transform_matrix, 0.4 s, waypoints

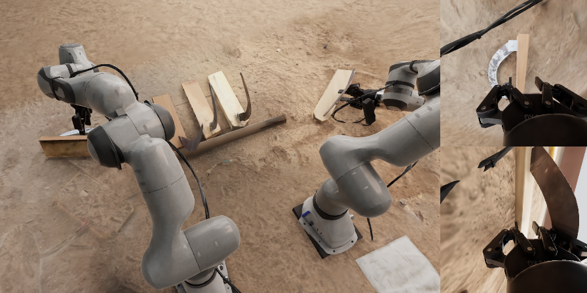R 432 -667 37, 78 36 -52, 43 29 85, 43. L 675 456 132, -26 26 -93, -86 38 34, 65. Camera -182 255 1132, 47 -22 -86, -42 -91 0
right matrix: -0.456 0.435 0.777 0.432 0.888 0.285 0.361 -0.667 -0.064 0.854 -0.516 0.037; gripper: 0.043
left matrix: -0.449 -0.856 -0.256 0.675 -0.885 0.385 0.263 0.456 -0.127 0.344 -0.930 0.132; gripper: 0.065

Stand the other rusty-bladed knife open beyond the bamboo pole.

right matrix: -0.459 0.441 0.771 0.399 0.886 0.295 0.358 -0.683 -0.069 0.848 -0.526 0.067
left matrix: -0.445 -0.857 -0.258 0.675 -0.886 0.381 0.263 0.456 -0.128 0.346 -0.930 0.133
